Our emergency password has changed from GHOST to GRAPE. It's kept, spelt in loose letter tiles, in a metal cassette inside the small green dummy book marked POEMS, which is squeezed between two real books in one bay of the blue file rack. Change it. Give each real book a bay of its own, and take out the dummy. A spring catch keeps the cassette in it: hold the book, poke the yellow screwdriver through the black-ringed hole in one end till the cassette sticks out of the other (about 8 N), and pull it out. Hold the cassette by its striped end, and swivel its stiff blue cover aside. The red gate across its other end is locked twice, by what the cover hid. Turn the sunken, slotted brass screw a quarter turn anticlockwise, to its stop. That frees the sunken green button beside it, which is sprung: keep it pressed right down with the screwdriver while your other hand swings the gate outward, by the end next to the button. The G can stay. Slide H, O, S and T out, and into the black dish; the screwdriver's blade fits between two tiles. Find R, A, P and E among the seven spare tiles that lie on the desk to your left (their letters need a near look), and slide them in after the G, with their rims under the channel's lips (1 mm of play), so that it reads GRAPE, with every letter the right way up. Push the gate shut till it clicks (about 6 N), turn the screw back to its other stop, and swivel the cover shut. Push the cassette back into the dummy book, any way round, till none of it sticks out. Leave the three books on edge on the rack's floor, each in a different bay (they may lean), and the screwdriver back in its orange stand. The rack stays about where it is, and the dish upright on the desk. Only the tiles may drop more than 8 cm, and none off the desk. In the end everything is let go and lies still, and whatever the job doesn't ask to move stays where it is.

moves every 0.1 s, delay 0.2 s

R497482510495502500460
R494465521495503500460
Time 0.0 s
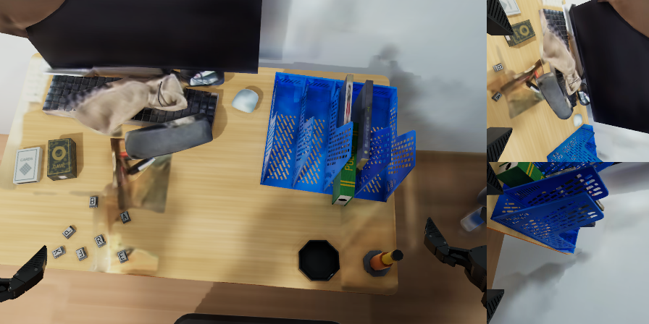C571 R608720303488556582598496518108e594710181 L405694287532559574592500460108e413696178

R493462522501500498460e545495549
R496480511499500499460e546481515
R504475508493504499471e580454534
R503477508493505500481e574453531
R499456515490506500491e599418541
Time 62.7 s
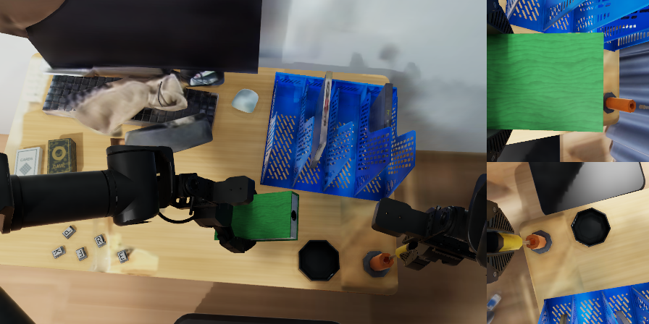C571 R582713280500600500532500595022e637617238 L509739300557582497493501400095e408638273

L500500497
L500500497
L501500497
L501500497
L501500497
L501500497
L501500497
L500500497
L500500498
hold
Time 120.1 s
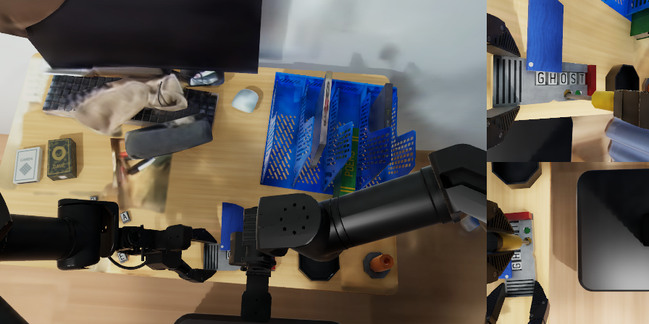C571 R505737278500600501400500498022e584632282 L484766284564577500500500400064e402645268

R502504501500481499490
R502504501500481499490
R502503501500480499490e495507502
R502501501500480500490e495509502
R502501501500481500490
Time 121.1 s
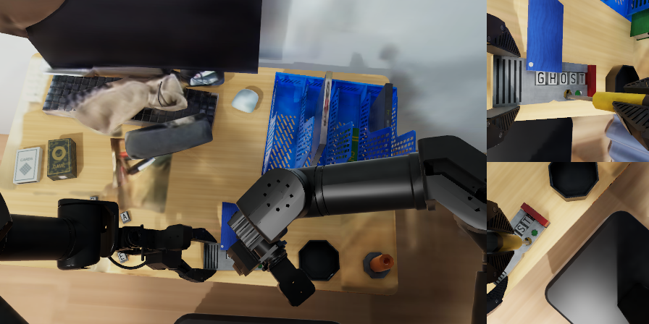C571 R506737278500600500427499431022e578635283 L484766283564577500500500400064e402645268

R501504502501480500490
R500504502501489499490
R500502502
R501501502e501506500
R502500502e502507500
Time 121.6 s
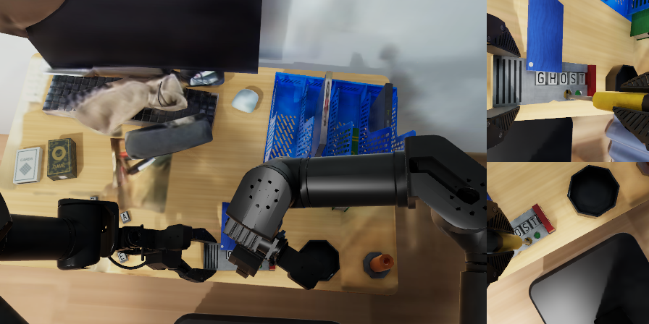C571 R505737278500600499446499416022e574638283 L484766283564577500500500400064e402645268

R500500500
hold
hold
hold
hold
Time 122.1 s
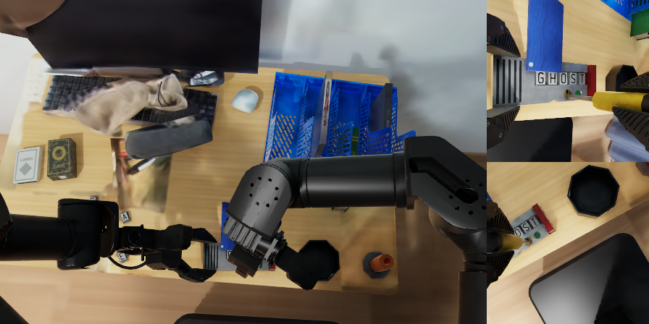C571 R505737278500600500446500416022e575639283 L484766283564577500500500400064e402645268

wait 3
R500497500500508500490
R500494500500516500490
R501483501499511501490
R501474501499503501490e510491499
R511483499503502508490e540503496
R522497495506503516490
R529504490505504517490
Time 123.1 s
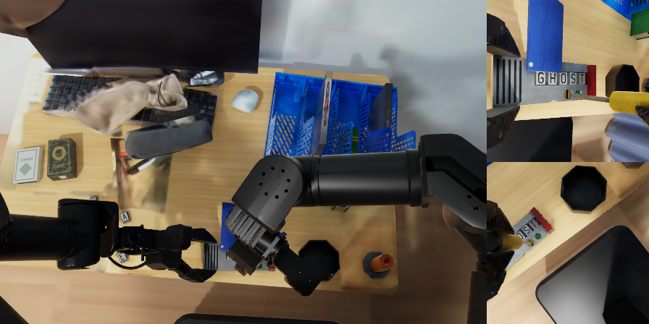C571 R507730279496600503435499424022e584638281 L484766283564577500500500400064e402645268

R524503489504503515490
R518502491503502512490
R513504493501502509490
R510506495501501507490
R508506496501500506490
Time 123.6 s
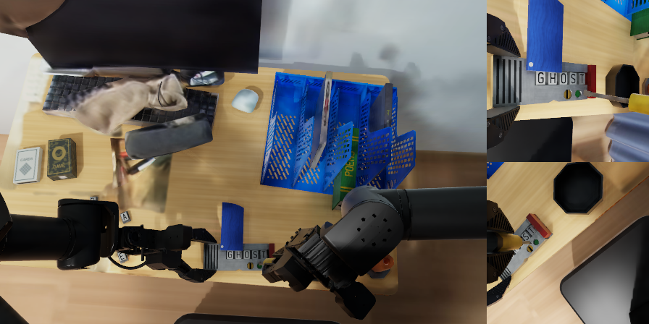C571 R518732276473596512433491426022e612646272 L484766283564577500500500400064e402645268

R506504496501500505490
R505504497501501504490
R504503497500501504490
R504503497500500504490
R504503497501500504490
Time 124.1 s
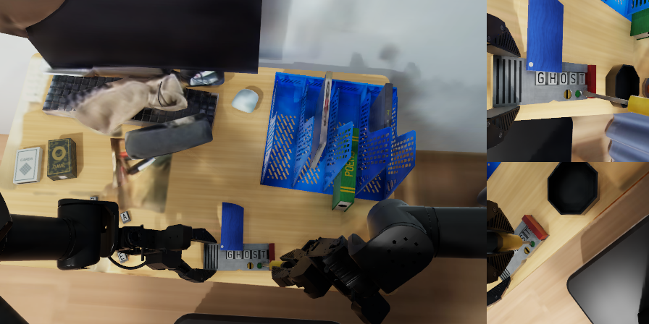C571 R521734275466593515434488426022e620649266 L484766283564577500500500400064e402645268

R504503497500500503490
R502502497
R501500499
hold
hold
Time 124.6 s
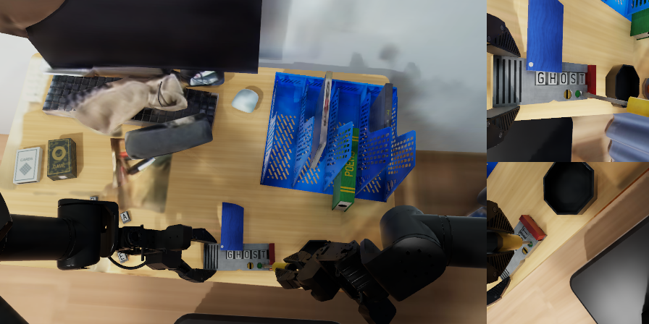C571 R523736274463591516435486426022e625651262 L484766283564577500500500400064e402645268

hold
R498501499
R496502500
R495504500
R497506501
R498507501
R497507500
R497507500
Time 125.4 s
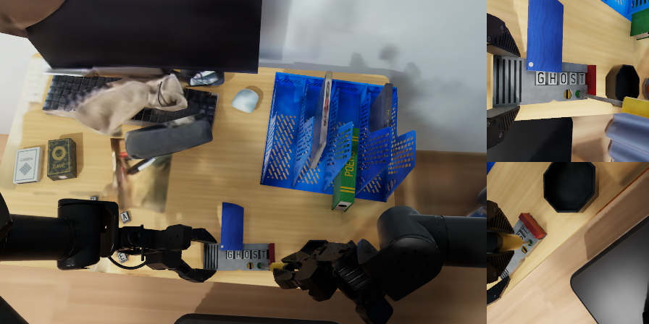C571 R522737274462591516435486426022e624652263 L484766283564577500500500400064e402645268

R498508499
R498506499
R500500500
hold
hold
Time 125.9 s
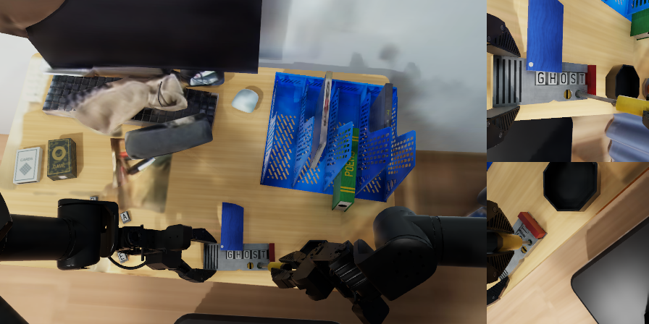C571 R521739275462591516435486426022e623653263 L483766283564577500500500400064e401645268

hold
R500502500
R500503500
R500503499
R500502499
R500502500
R500502500
R500502499
R500502499
R500502500
R500502500
R500502499 L500500500500500499514
R500502499 L500500500500500499511
R500502500 L500500500500500500509
R500502500
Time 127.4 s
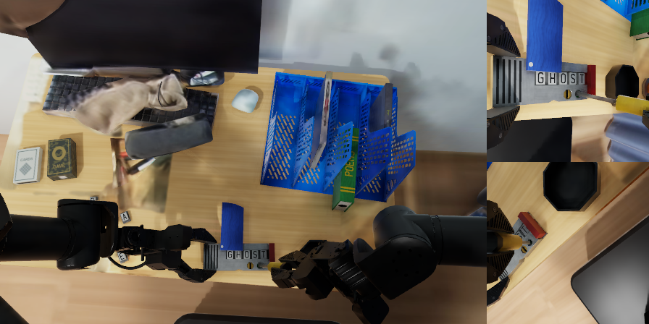C571 R521739275462591516435486426022e623653263 L484766283564577500500500400067e401645268

R500502499
R500502499
R500502499
R501502499 L500486500
R501502499 L500472500
R501502499 L500460501500500499460
R500502499 L500454500500500499460
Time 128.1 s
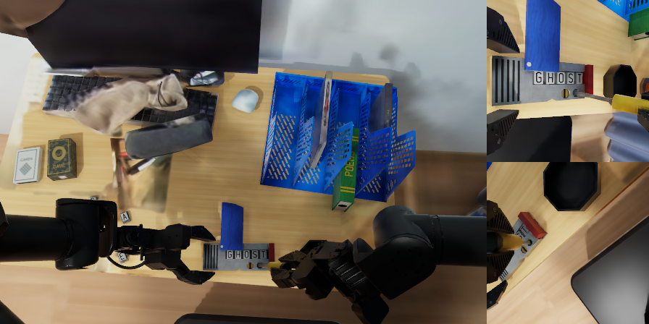C571 R521739275462591516435486426022e623653263 L483762283564577500500500400073e400642266

R500502499 L500452501500500500460
R501502499 L501452501501500500460
R501502499 L500472502501500500465
R501502499 L500491501500500500477
R500502499 L499500499500500500493
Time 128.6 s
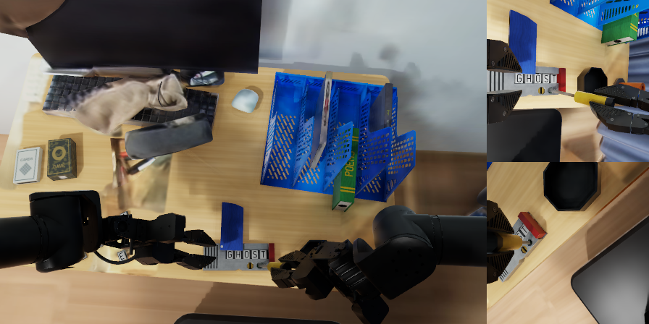C571 R521739275462591516435486426022e623653263 L484739284564577500500500400007e396627257

R500502499
R501502499
R501502499
R501502499
R500502499
R500502499 L502502499503503502500e503498504
R501502499 L507505499510513508500e512491513
R501502499 L514505499519523513500e523484523
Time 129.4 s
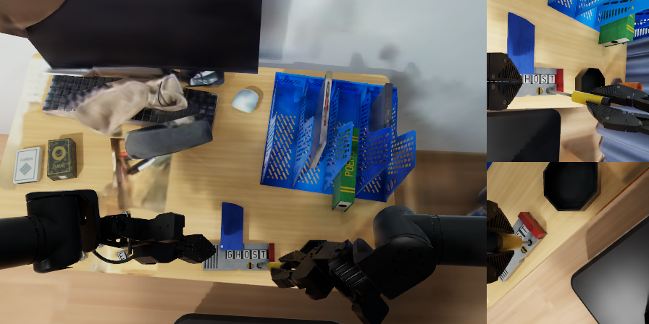C571 R521739275462591516435486426022e623653263 L483740283564577500499501400000e397625257

R501502499 L524501503525528512500e530482526
R500502499 L529497502523526508500e529485524
R500502499 L524496501516518504500e521491516
R501502499 L512498499506508501500e509497507
R501502499 L503500499
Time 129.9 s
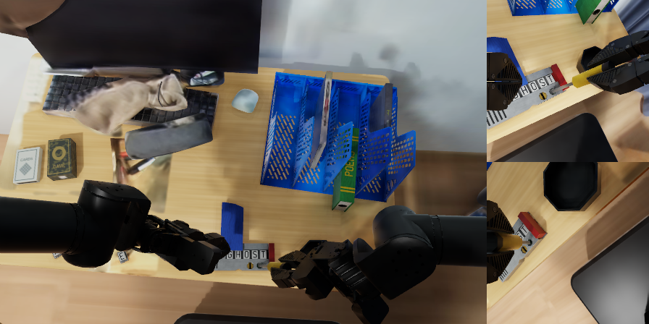C571 R521739275462591516435486426022e623653263 L492741285551585508459533415000e407618266

R501502499
R500502499
R500502499
R501502499
R501502499
R501502499
R500502499
R500502499 L498508501503503504500e508500507
R501502499 L499527505512513510500e528504524
R501502499 L513540507521526513500e550513541
R501502499 L538540502523532509500e563524546
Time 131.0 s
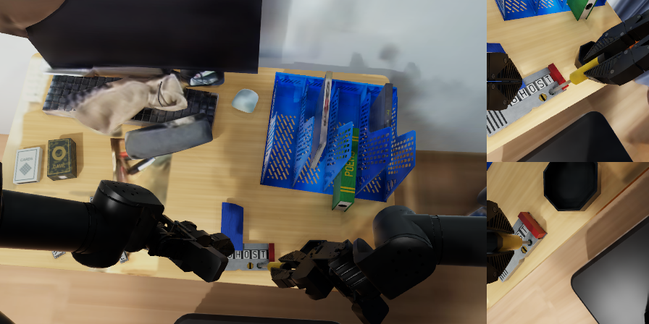C571 R521739275462591516435486426022e623653263 L493743286548587511450537422000e413619270

R500502499 L559529494521531501500e562531538
R500502499 L552516488513521497500e543526523
R501502499 L525507491504508498500e518512509
R501502499 L506502498
R501502499
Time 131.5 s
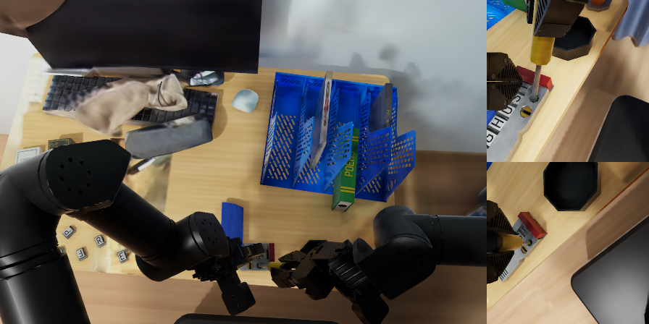C571 R521739275462591516435486426022e623653263 L512758285548585520421552467000e438628286

R500502499
R500502499
R501502499
R501502499
R501502499
R500502499
R500502499 L500501500
R501502499 L500502500
R501502499 L500503500
R501502499 L500503501
R500502499 L500503501
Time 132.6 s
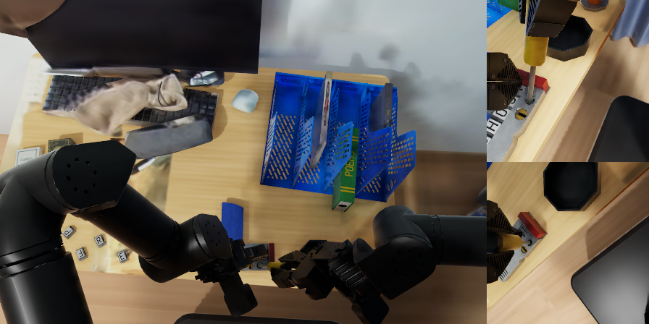C571 R521739275462591516435486426022e623653263 L513758285549585520421553468000e439629287

R501502499 L500502501e494506500
R501502499 L500502501e493506500
R501502499 L500503500
R500502499 L500503501
R500502499 L500503501
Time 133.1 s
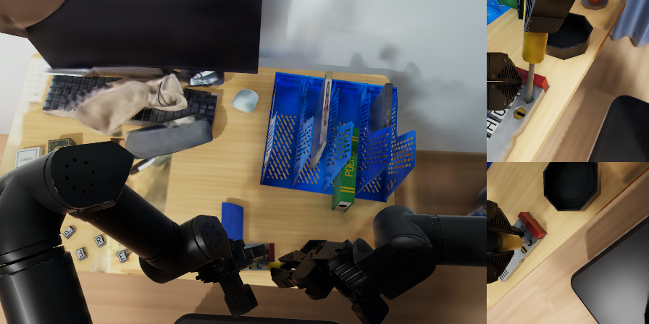C571 R521739275462591516435486426022e623653263 L513760285549585520421553468000e438631287

R501502499 L500503501
R501502499 L501503501
R501502499 L501503501
R501502499 L500502501
R500502499 L500502501
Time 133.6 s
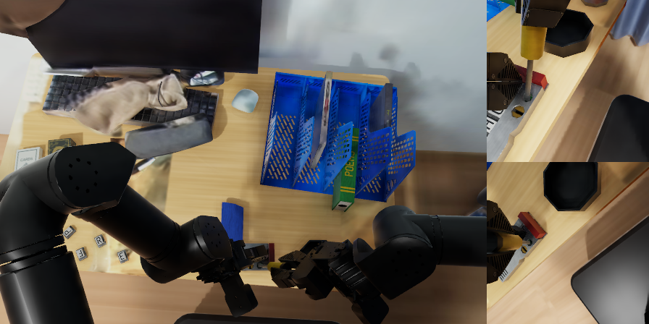C571 R521739275462591516435486426022e623653263 L513761285549585520421552467000e438633288

R500502499 L500502501e495505500
R501502499 L500503500e495506500
R501502499 L499503501
R501502499 L499502501
R501502499 L500500500
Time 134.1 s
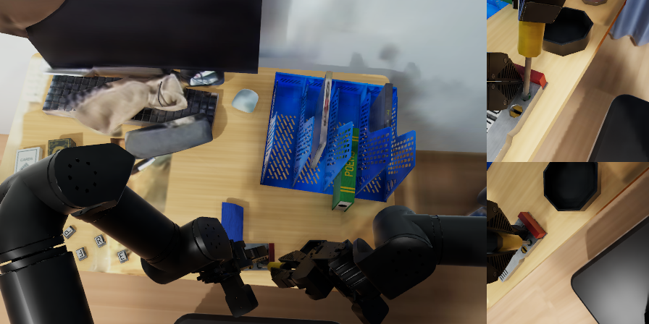C571 R521739275462591516435486426022e623653263 L513762285549585520421553468000e437635288

R500502499
R500502499
R501502499
R501502499 L501499500
R501502499 L503497500
R501502499 L507497500
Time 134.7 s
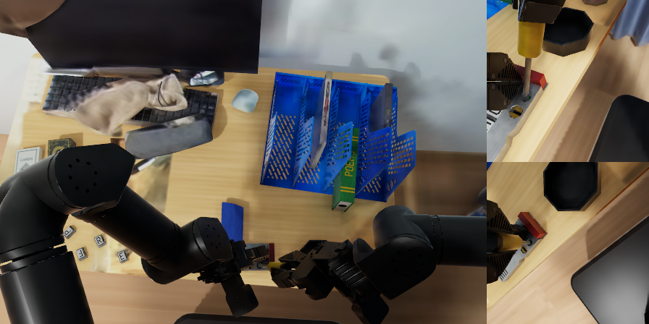C571 R521739275462591516435486426022e623653263 L514762285549585520421553468000e438635288

R501502499 L511499501
R500502499 L513499501
R500502499 L511500501
R501502499 L498491501
R501502499 L486481500
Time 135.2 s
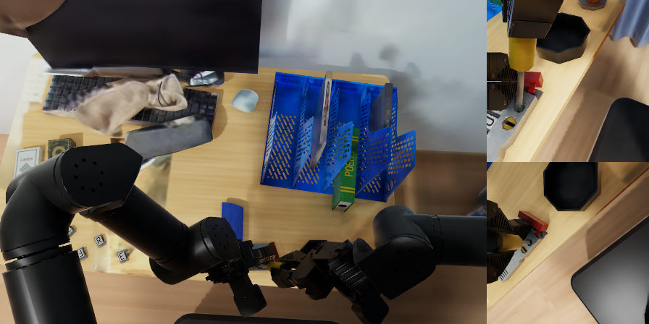C571 R521739275462591516435486426022e623653263 L518761285549585520421553468000e438634288

R501502499 L477475501500500500540e473475486
R501502499 L475473500500500500540e471472483
R501502499 L484483501501500500540
R501502499 L495494501501500500540
R500502499 L499500500500500500540
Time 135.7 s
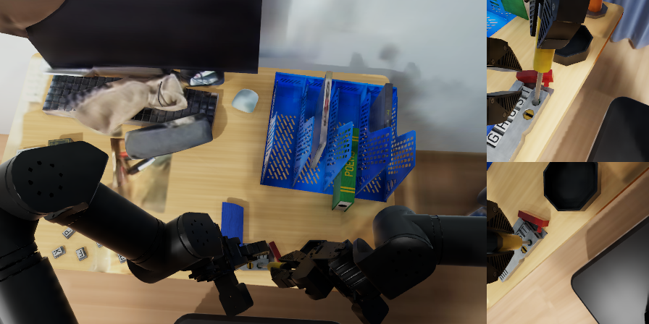C571 R521739275462591516435486426022e623653263 L510751285549585520421553468037e431626284

R500502499 L499500501500500500529
R501502499 L499500501500500500515
R501502499 L499500501500500500505
R501502499
R501502499 L500500502
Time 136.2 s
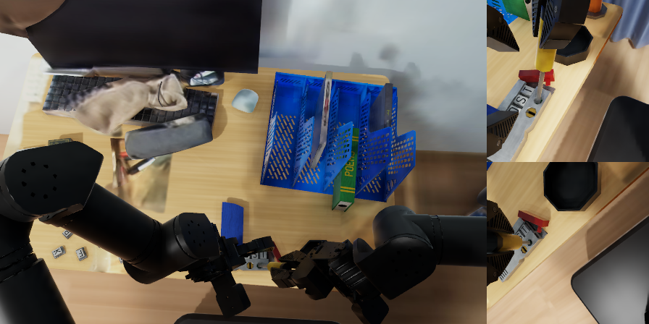C571 R521739275462591516435486426022e623653263 L510751285549585520421553468077e430625283

R501502499 L500500502
R500502499
R500502499
R501502499
R501502499 L494502502498497500500e494501498
R501502499 L479509503491488501500e480506493
R501502499 L461516503481476502500e463513485
R500502499 L454518499474468499500e451519477
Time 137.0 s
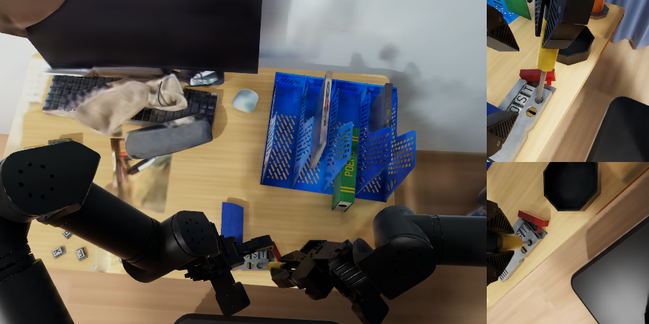C571 R521739275462591516435486426022e623653263 L506753285547586518424550459077e424627280

R500502499 L456515494470464494500e445524468
R501502499 L463509491468462490500e446528461
R501502499 L473502495470463486500e452528457
R501502499 L482496500476467483500e461526458
R501502499 L485494504483474485500e472521464
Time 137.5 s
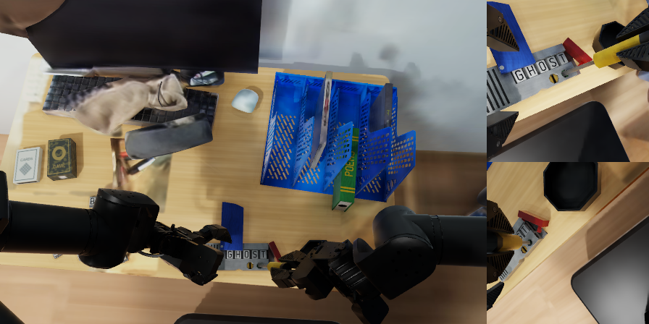C571 R521739275462591516435486426022e623653263 L487757282552585499473515405077e402637267

R501502499 L489496504490484491500e484513477
R500502499 L495499503496494497500e494505491
R500502499
R501502499
R501502499
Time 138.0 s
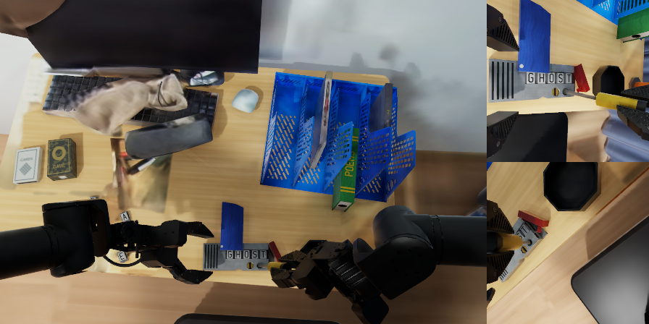C571 R521739275462591516435486426022e623653263 L483755283564577500499500400077e392645256

R501502499
R501502499
R501502499
R500502499
R501502499
R501502499 L499506500e502503503
R501502499 L499520501e507510511
R501502499 L500531500e511516518
R500502499 L501527498500499500500e510515515
R500502499 L501513498e505508506
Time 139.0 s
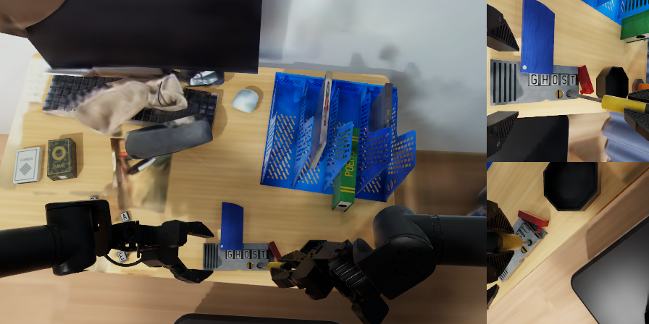C571 R521739275462591516435486426022e623653263 L483761284564576500500500400077e393646258

R501502499 L501503499
R501502499
R501502499
R501502499
R501502499
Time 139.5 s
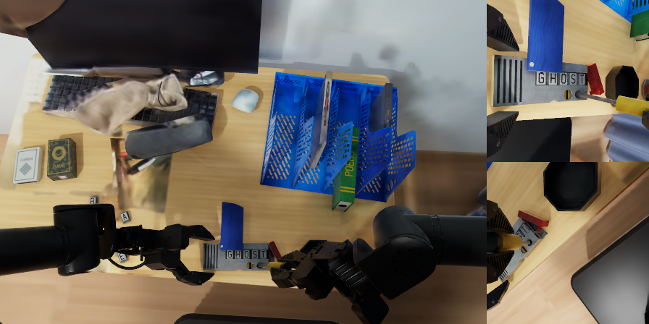C571 R521739275462591516435486426022e623653263 L483766283564576500501500400077e395650261

R501502499
R500502499
R500502499
R501502499 L500500500500500500460
R501502499 L500500500500500500460
R501502499 L500500500500500500460
R501502499 L500500500500500500460
R501502499 L500500500500500500460
R501502499 L500500500500500500460
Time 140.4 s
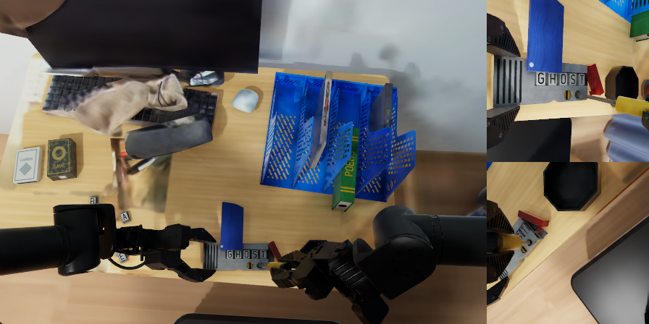C571 R521739275462591516435486426022e623653263 L483766284564576500501500400064e395650261

R501502499
R501502499
R501502499
R501502499
R501502499
R501502499
R501502499
R501502499
R504494498
R507486497501500499490
R507488507497500494490
R504493518492501489490
R505496529491502488490
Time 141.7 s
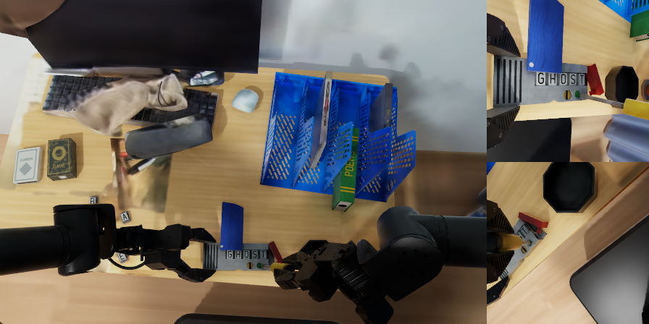C571 R523736273466593512434485426022e621650265 L483766283564576500501500400064e395650261

R508499527490501489490
R511501528494501489490
R512502528499501489490
R506501530502500489490
R498500530501500490490
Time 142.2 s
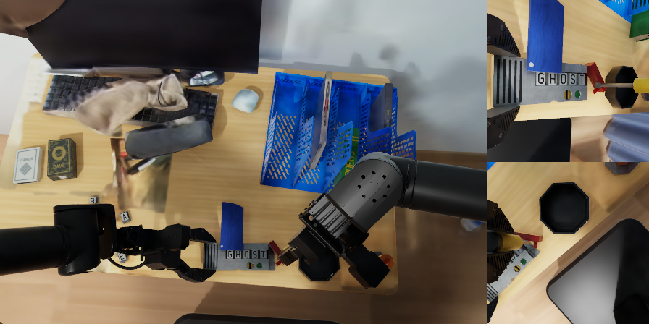C571 R527735284483599499431488429022e608643274 L483766283564576500501500400064e395650261

R490499527501500492490
R488499522502501494490
R489499516501500495490
R494500510500500497490
R498488505
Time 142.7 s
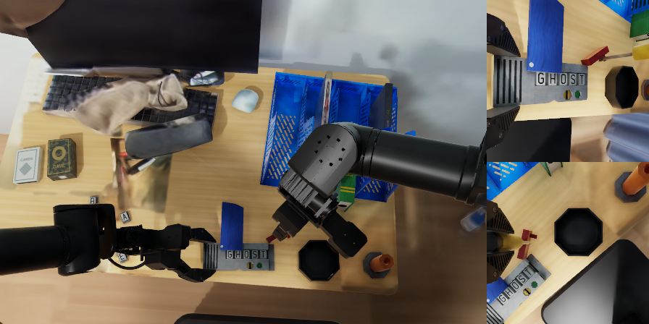C571 R525735297499600500430499429022e592638281 L483766284564576500501500400064e395650261

R500476501
R500481502
R501494502
hold
hold
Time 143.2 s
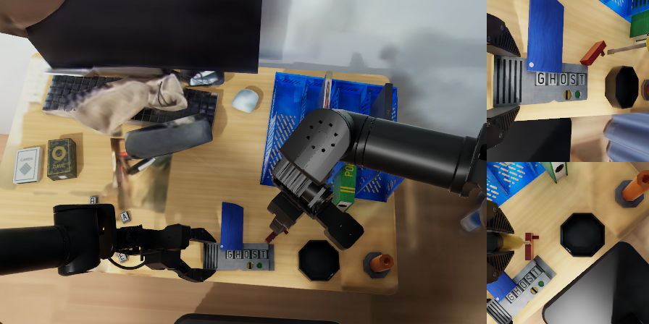C571 R524729298500600500429500429022e590633281 L483766284564576500501500400064e395650261

R503496496e505497499
R508488485e515490495
R514479473e526483490
R519475466e532480487
R519477466e530482486
R514485475e521488489
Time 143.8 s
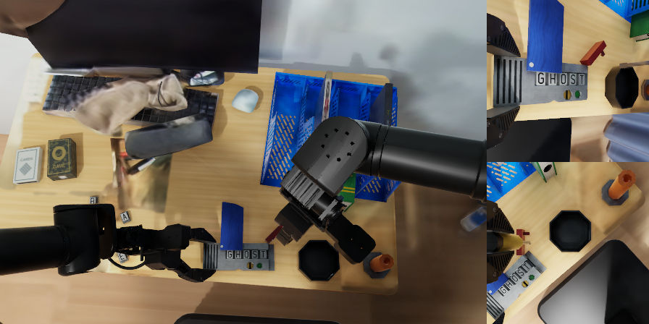C571 R529722288500600500429500429022e596629278 L483766284564576500501500400064e395650261

R506494489e509495495
R502498498
hold
hold
hold
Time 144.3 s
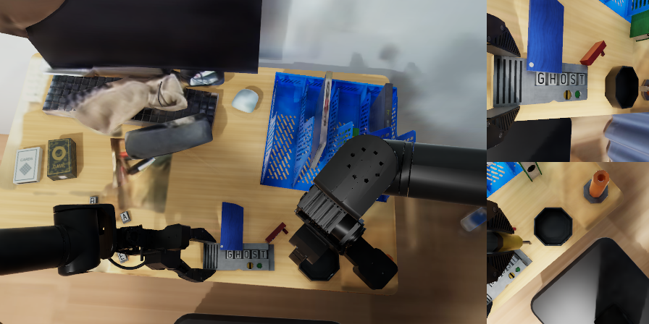C571 R532718282500600500430500429022e603625275 L483766284564576500501500400064e395649261

hold
L507490499
L515481499
L521474499
L521473499
L513482499
L506492500
L502498500
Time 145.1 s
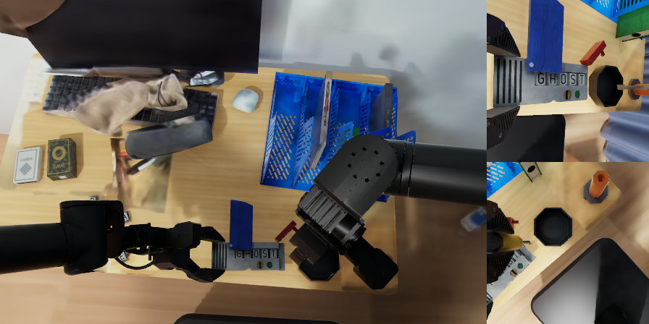C571 R532718282500600500430500429022e603625275 L490756283564577500501500400064e396645261

L502499500
L502499500
L502498500
L502498501
L502498501
L501498501
L501498500
L502498500
L502498500
L502498500
L502498500
L502498500
L502498500
L502498500
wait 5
L507501502e504501505
L525502506501499501490e516502521
L547503505e531504536
L566502495e541510542
L567501485500503499490e542514537
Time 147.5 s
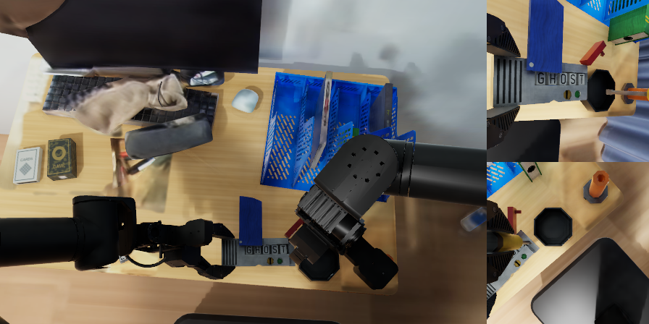C571 R532718282500600500429500429022e603625275 L498756285564577503503501400064e400645266

L547500483499503498490e529512523
L520501491e512506509
L503502499
L499502502
L499501501
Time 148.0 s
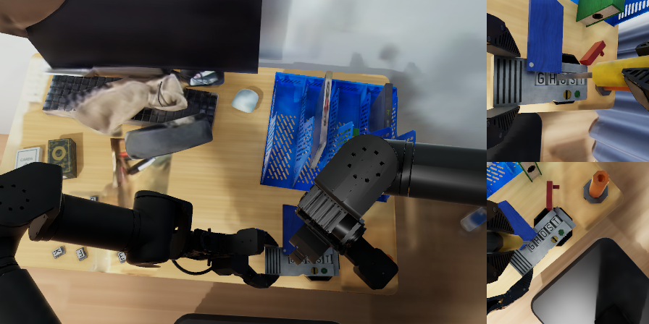C571 R532718282500600500429500429022e603625275 L520756280565576500500500400064e414649279

L499501501
L499501501
L499501501
L499501501
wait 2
R499503500
R499506500
R500507499
R500507499
R499507499
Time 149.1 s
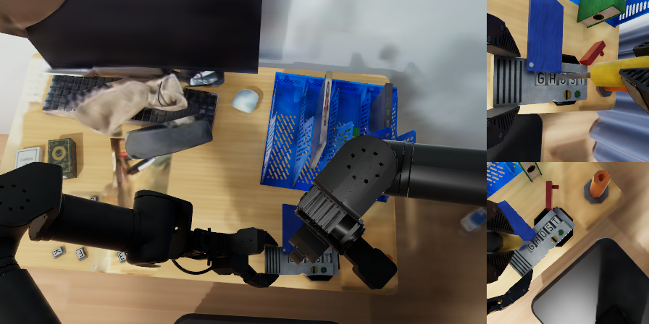C571 R532720282500600500429500429022e603626275 L520757280565576500500500400064e414649279

R499508499
R499508499
R499508499499501500490
R499507499
R499506499
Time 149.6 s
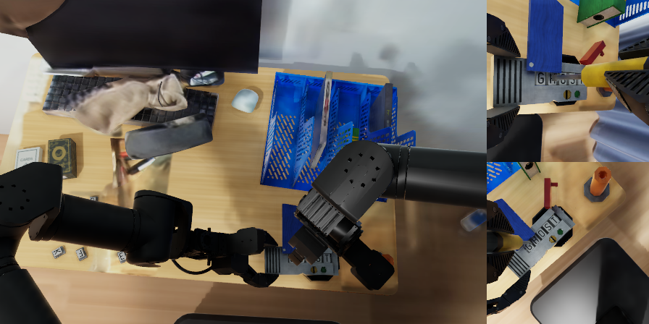C571 R532723282500600500429500430022e603628275 L520757280565576500500500400064e414649279

R499506499
R499507499
R499507499
R502506499
R504505500
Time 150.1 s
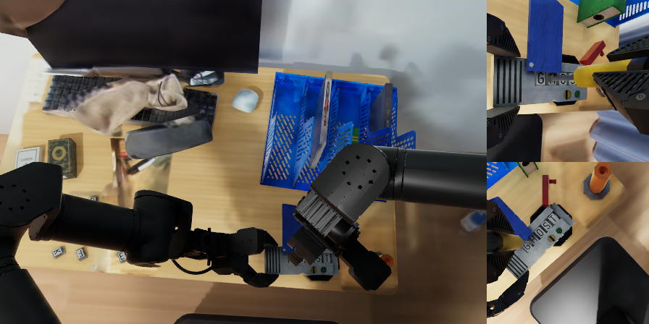C571 R532726282500600500429500430022e603630276 L520757280565576500500500400064e414649279

R506504500
R504502499
R501501498
hold
hold
